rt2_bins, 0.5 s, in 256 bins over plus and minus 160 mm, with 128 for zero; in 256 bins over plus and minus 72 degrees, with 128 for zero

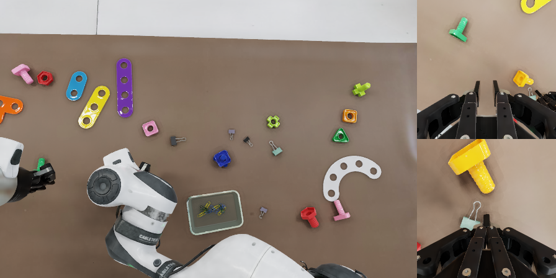R 441 195 15, 0 -2 -100, 94 -35 1, 0. L 442 405 187, 0 0 -100, 52 -85 0, 22. Camera 451 16 883, 15 -3 -99, 1 -100 3

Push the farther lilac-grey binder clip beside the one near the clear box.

0 128 128 128 128 128 128 255 128 128 128 128 128 128 190
